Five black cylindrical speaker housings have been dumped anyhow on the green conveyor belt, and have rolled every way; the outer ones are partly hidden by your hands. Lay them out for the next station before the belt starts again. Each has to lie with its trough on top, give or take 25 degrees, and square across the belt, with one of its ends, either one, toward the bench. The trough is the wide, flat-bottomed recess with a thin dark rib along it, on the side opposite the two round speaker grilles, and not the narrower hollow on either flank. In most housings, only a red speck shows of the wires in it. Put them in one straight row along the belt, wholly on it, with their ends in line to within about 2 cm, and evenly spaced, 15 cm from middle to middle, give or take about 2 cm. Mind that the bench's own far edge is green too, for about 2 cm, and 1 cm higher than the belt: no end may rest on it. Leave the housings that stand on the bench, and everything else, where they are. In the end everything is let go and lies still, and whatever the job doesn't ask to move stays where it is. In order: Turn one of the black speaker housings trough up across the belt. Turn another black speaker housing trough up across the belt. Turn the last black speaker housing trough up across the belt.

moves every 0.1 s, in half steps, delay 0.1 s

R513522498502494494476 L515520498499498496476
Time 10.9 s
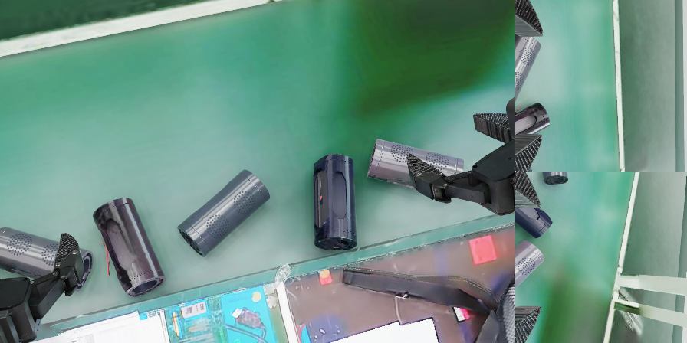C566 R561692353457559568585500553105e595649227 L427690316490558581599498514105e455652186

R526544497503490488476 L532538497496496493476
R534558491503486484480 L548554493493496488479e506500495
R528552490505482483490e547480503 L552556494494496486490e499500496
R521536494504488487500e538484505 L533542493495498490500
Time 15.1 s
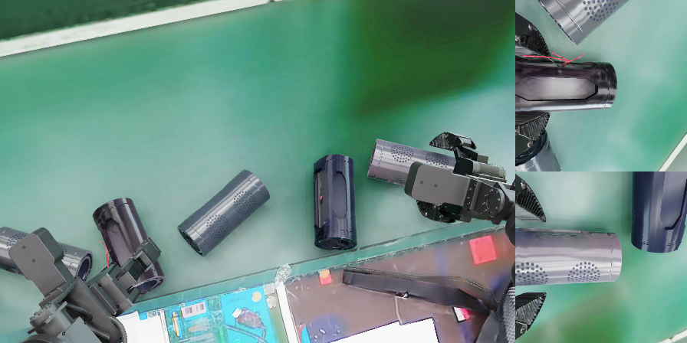C566 R570737362477579558522447582078e600643252 L453737324512575565579453539060e443650208

R496502499500500500469 L501488498500500500483
R496502499500500500483 L501472498499500502483e476494491
R496488499498502501483 L503468505494498513490e482496499
R497472497498502501483 L505474510490500526490
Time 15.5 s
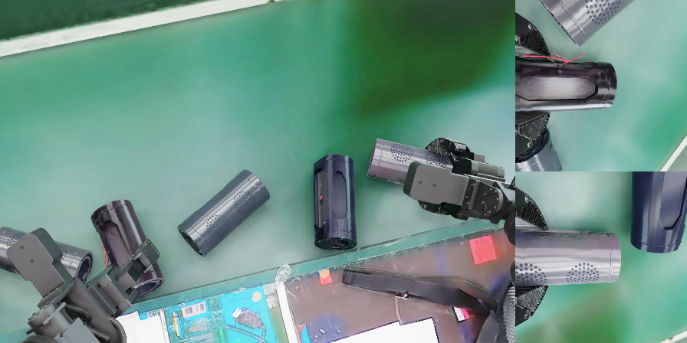C566 R570737362477579557522447582061e600643252 L452735323509577563580457542060e442650207

R495466496488512507490 L521478514490500528490
R497470497478522510490 L519486514487498530490
R489478501476524512490 L519490514485498529490
R485486502477524514490 L516492515485498529490e519494549
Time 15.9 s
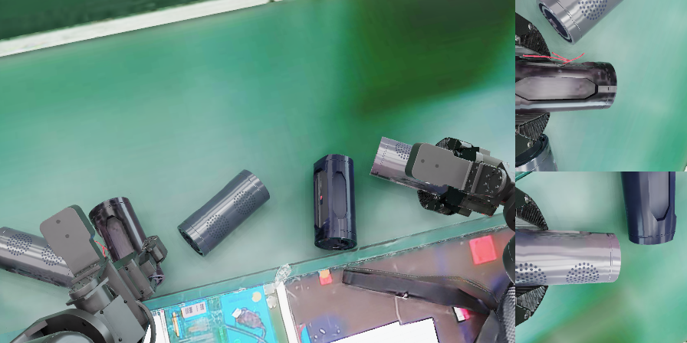C566 R570734359480585548532460586061e600643252 L453733323490584554586480547060e445650212

R489490501477526514490 L515506513488498526490e514490550
R490492499477526516490 L513516512491500522490
R489490501478524518490 L510512507495500511490
R491490502478524518490 L506500508
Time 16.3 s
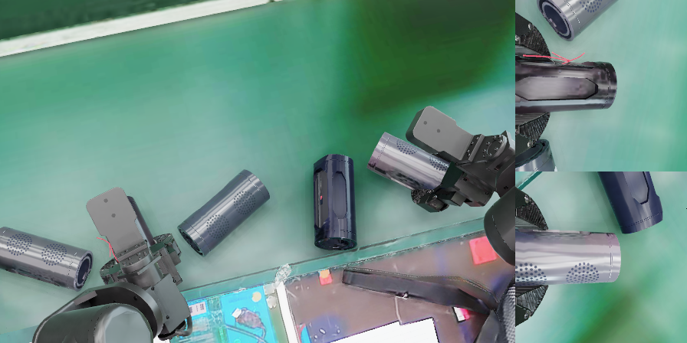C566 R568734357478591535551480584061e595643257 L455736324474585546587500549060e449649221

R492492500478526518490 L500494506e483494509
R490494499478526518490 L500496506e478492510
R488494499479526521490 L496496505
R489494501481526522490 L499496504
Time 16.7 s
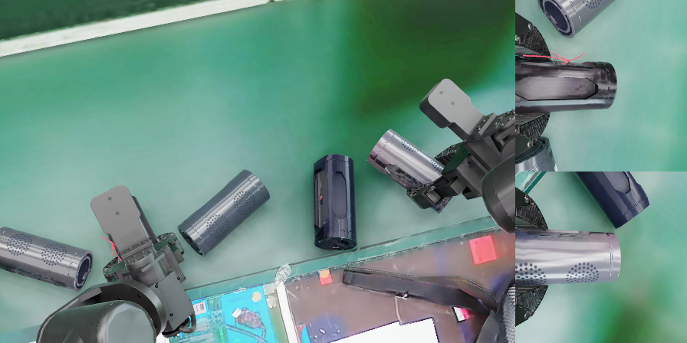C566 R567733355472593523566502575061e590642263 L455736325474585546587500550060e447648222

R490494499481526523490 L501496504
R490494497481526523490 L501496504
R490500499485524523490 L501494504e483492509
R487504500487522523490 L501494504e480492511
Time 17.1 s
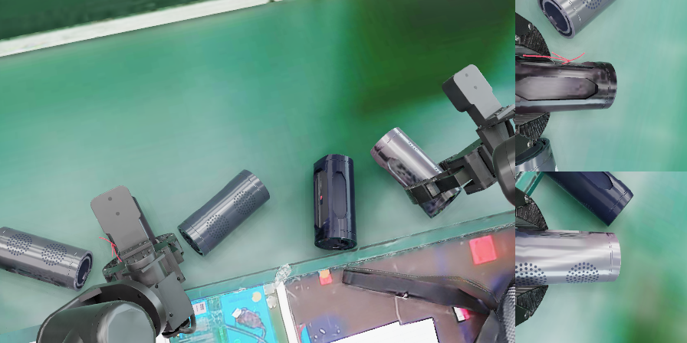C566 R566733353461591516577523560061e587640269 L456736324474585545587500550060e447648223

R490504499489516517490 L498494508
R493504502492512512490 L500496506
R489506503494512515490 L501498504
R489508501494512515490 L503496505
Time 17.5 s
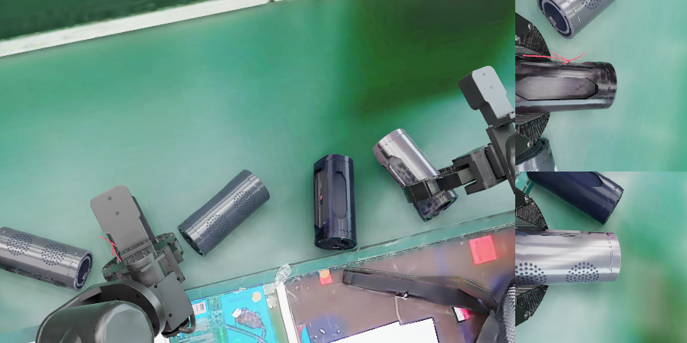C566 R565735353453587513580536549061e586637273 L455736325474585546587500549060e444647224

R493502502498508508490 L503496505e491494508
R493496504 L503496505e489494507
R493496504 L496496505
R494498500 L499496504
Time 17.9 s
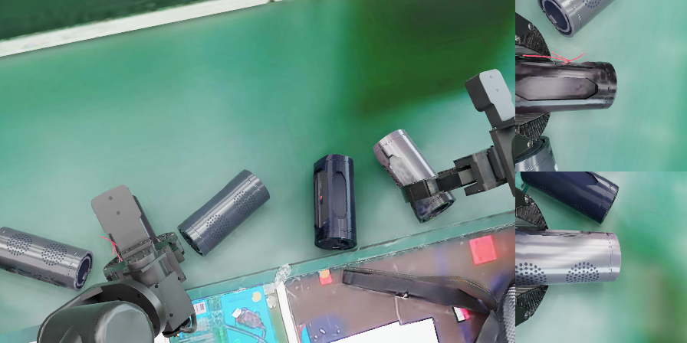C566 R565736353450585514580540545061e585636275 L456736325474585546587500549060e443646224

R496498501 L501496504
R495498503 L501496504
R495498503 L501496504
R494496505 L501496504
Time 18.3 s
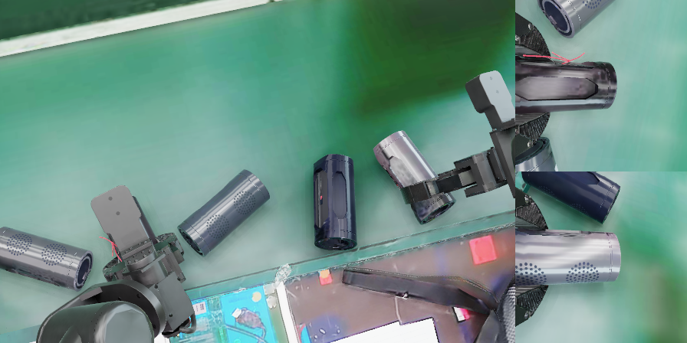C566 R565736352450585514580540545061e585636275 L455736325474585546587500549060e443646224

R494494505 L501496504
R494496505 L501496504
R495498503
R496498501
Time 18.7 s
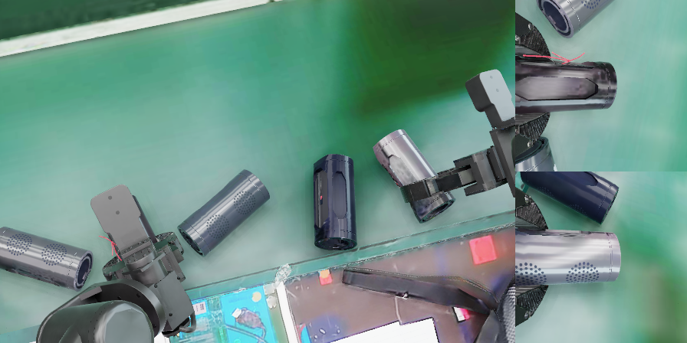C566 R564736352450585514580540545061e585636275 L455736325474585546587500549060e443646224

R496498501
R496498501
R496500501
R496500501
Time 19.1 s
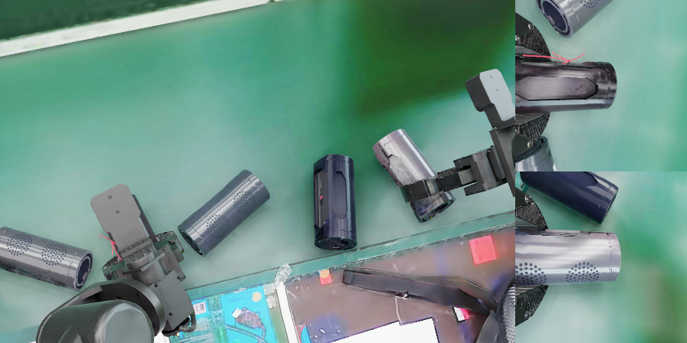C566 R564736353450585514580540545061e585636275 L455735325474585546587500549060e443646224

R496498501
R496498501
R496498501
hold
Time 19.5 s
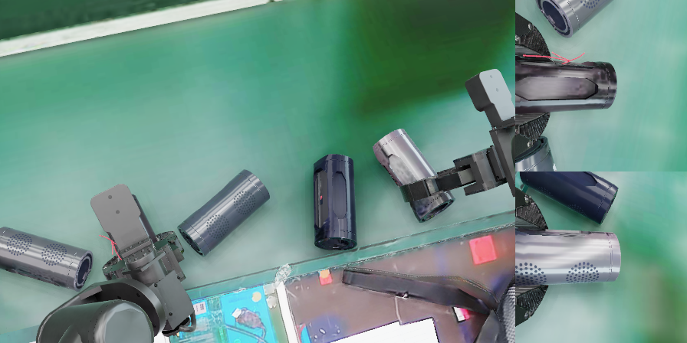C566 R564736353450585514580540545061e585636275 L455735325474585546587500549060e443646224

hold
hold
R496504501 L500508500500500500506
R498510499 L500516500
R498512499499500502506 L499518498499498502509
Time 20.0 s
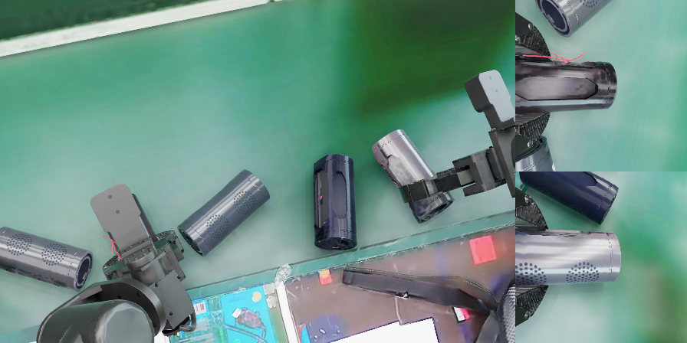C566 R564737352449585514580540545061e585636275 L455736326474585546587499549061e443646225

R498510501 L499514498
R499508504500500500514 L502508499498500499521
R499508502 L501506496498500499521e488494507
R499506498498500499518 L500504494498500499516e484494506
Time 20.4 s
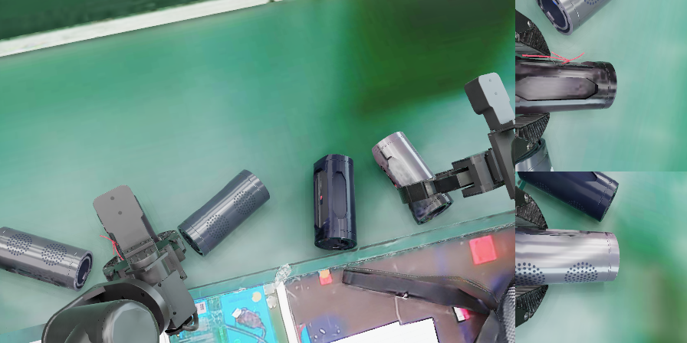C566 R564738353449585515580541545066e584634277 L456737326474585546586499550070e444646226

R499504496498500499512 L493504494499502502506
R498500499500500500507 L496504493506500495500
L500502492512500489500
R499502496504500495521 L497506482518500482514
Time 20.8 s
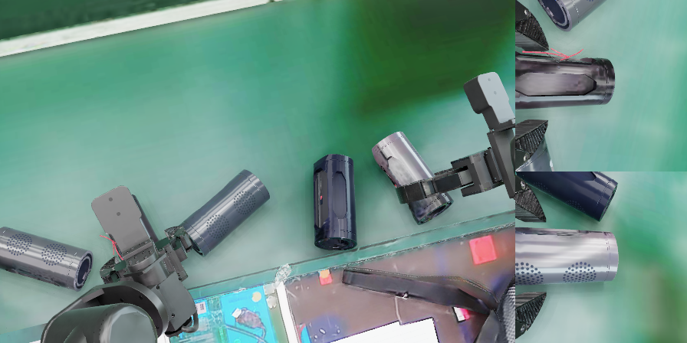C566 R564738353449584515580541545081e584635277 L456737327476584549587495550080e442646224

R499502496508500488520 L499504483524500476514
R500504494514500481516 L497506480524498474518
R501504496519502477506 L498506479524496474511
R500506494522502475500 L498508479524494474487
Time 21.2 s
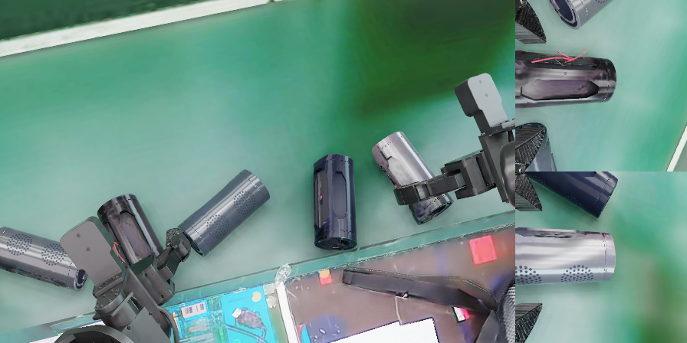C566 R564738354458588522584528547101e584640269 L457735326491576565583470547096e437648214

R500504494522500475500e505530435 L498512479524494474483
R500504492520500475500e508522444 L497514480518496480484
R502504492521498473500 L494516479510496486492
R496504493520498475500 L494510486504498493460
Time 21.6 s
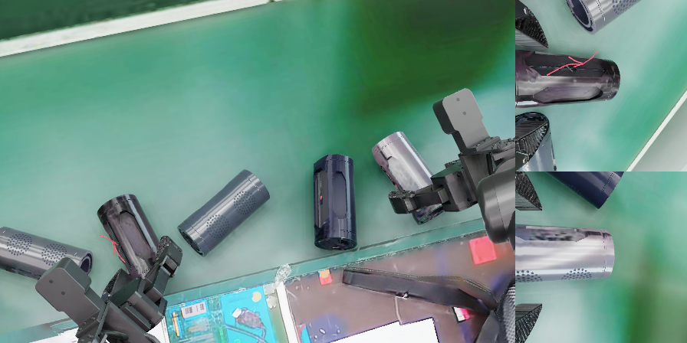C566 R565738355476589538588503548102e584647256 L458735324501564577575449542082e438649205

R494504492519498477500 L495510490501498498461
R496504493520498475500 L495508494500498500469
R496506493520498475500e504508464 L495510494498500499483
R492508491519496477500e511504470 L496492493497500503482
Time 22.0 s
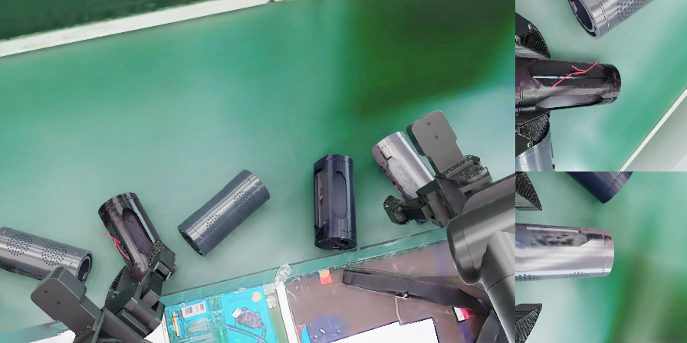C566 R565737355492585552586479547102e581650247 L458736323501562578574447541061e438649204

R500506494521494473500 L496474493494502505482
R498506491514496479480 L499472496491506516490
R493508489510496486480 L498480499488508528490
R499504496507498492460e516498501 L502490501485510531490
